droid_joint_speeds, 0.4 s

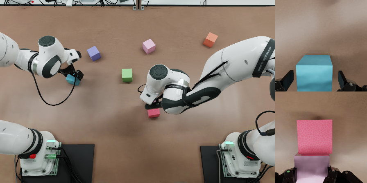R joints 33 20 26 -134 -20 151 -113, 245 -72 47, 1 0 -100, -16 99 0, 55. L joints -13 8 -5 -154 4 161 -6, 387 403 38, -1 0 -100, -27 -96 0, 89. Camera -86 7 1022, 36 1 -93, 1 -100 0

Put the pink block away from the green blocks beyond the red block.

[-0.01, 0.00, 0.01, 0.00, -0.01, 0.00, 0.01, 0.84, 0.00, 0.00, 0.00, 0.00, 0.00, 0.00, 0.00, 0.00]
